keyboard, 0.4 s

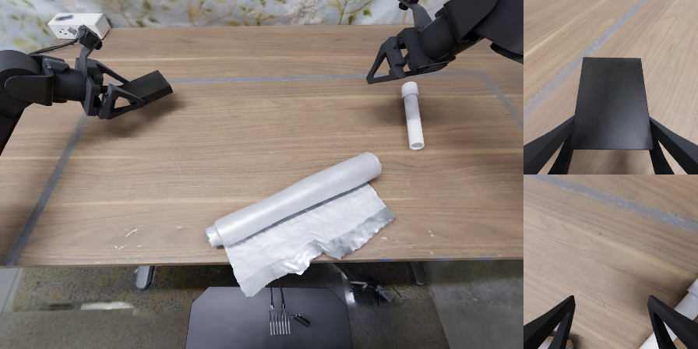R 245 299 403, -33 88 33, 89 17 43, 72. L -280 345 404, 64 61 47, 60 0 -80, 65. Base. Camera 412, 0 86 51, 100 0 0

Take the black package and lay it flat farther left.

R> d26 f8 k4 e10 l2 L> a34 f8 w5 q6 x7 B 0 0 0.1
